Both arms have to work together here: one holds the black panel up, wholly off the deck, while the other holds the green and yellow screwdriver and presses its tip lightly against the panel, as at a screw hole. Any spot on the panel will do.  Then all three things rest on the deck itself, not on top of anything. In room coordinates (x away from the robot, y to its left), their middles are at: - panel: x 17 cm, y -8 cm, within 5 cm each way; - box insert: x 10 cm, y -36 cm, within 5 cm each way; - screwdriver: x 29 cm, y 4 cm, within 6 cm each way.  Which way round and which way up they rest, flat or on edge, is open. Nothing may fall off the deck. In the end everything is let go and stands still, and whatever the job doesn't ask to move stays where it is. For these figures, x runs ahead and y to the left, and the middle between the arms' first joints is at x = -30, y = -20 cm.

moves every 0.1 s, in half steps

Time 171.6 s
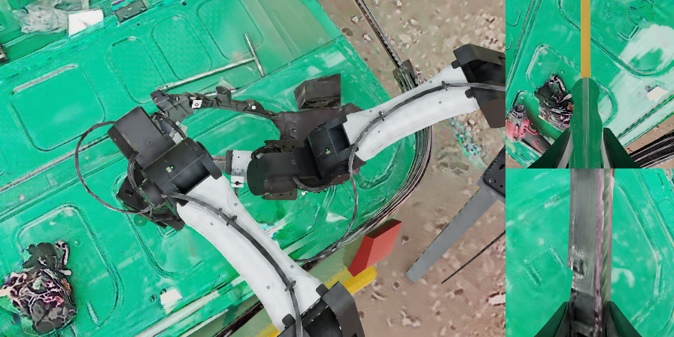C566 R502769372452577542506455589024 L460727338465592516585538464020

R506518492506498495490 L504482507508502501490
R506512498507500496490 L503486503
R503504503 L502490499
R500498506 L500490497
R498496504 L500494497
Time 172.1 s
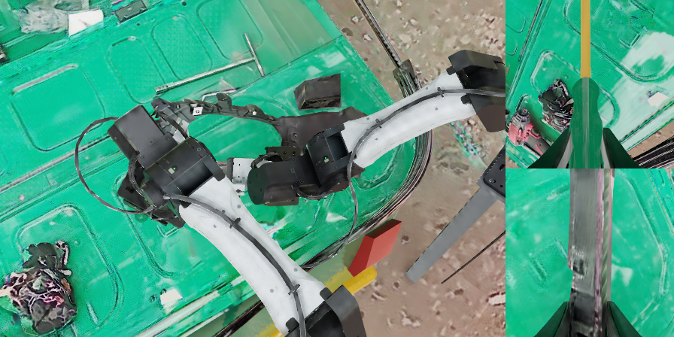C566 R503771372453577543504453588024 L460725339465592520585540465020

hold
hold
hold
hold
L501504510
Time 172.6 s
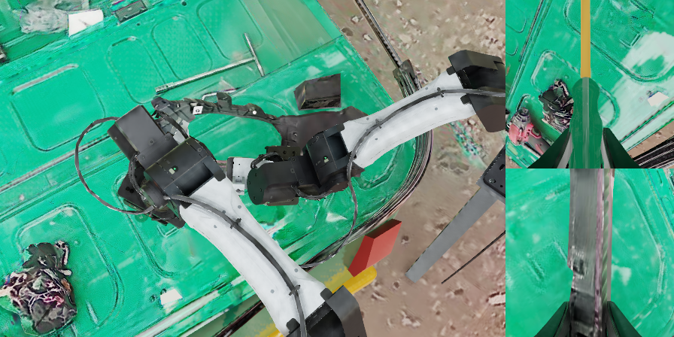C566 R502771372453576544505452588024 L460725339465592520585540465020

L501506523
L500508531
L503518537
L504534541492500496490
L502542540490500495490
